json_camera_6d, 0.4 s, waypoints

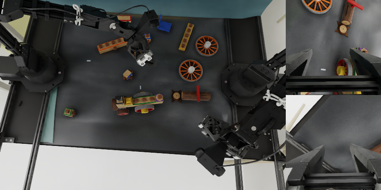R 248 150 635, -1 27 96, -73 -66 18, 43. L 35 -142 699, 62 39 68, 22 74 -63, 64. Camera 811, 1 -27 -96
{"right": {"position": [0.248, 0.150, 0.635], "rotation": [-0.687, 0.698, -0.203, -0.727, -0.662, 0.182], "gripper": 0.043}, "left": {"position": [0.035, -0.142, 0.699], "rotation": [0.750, -0.545, -0.376, 0.221, 0.741, -0.634], "gripper": 0.064}}

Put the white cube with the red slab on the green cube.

{"right": {"position": [0.248, 0.150, 0.635], "rotation": [-0.687, 0.697, -0.204, -0.727, -0.663, 0.182], "gripper": 0.043}, "left": {"position": [-0.008, -0.272, 0.775], "rotation": [0.923, -0.252, -0.290, 0.150, 0.931, -0.333], "gripper": 0.065}}
